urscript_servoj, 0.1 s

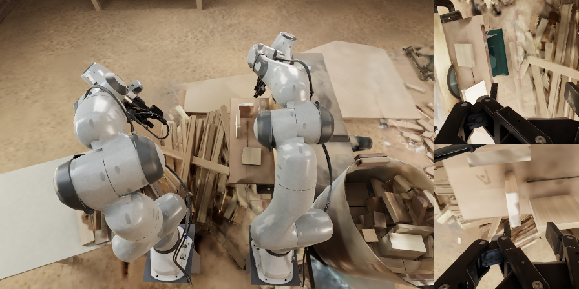R joints 8 32 -12 -85 23 115 -94, 708 -173 220, 2 26 -96, -99 12 1, 46. L joints 44 -8 -21 -127 -30 99 44, 440 281 299, -8 -52 -85, 14 84 -53, 80. Camera -153 -11 1127, 51 3 -86, 3 -100 -2
servoj([0.1468, 0.5577, -0.2008, -1.4794, 0.4102, 2.0100, -1.6387]) # right
rq_move(120) # right
servoj([0.7663, -0.1366, -0.3631, -2.2115, -0.5175, 1.7352, 0.7729]) # left
rq_move(23) # left

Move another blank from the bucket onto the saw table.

servoj([0.1618, 0.3749, -0.2550, -1.6558, 0.3837, 2.0169, -1.4577]) # right
rq_move(22) # left
